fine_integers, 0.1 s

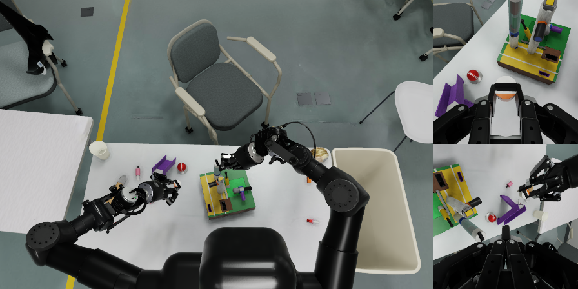R 386 34 370, -5 62 -78, -2 78 62, 0. L 349 209 243, 41 -46 -79, -78 -62 -5, 28. Camera 28 29 1372, 41 3 -91, 6 -100 0
38570,3444,36983,530,-29284,-10220,0,34853,20902,24338,24761,-12192,8878,2791

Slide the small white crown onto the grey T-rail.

38587,3430,36981,546,-29286,-10219,0,35136,18150,24986,24019,-12972,8730,0
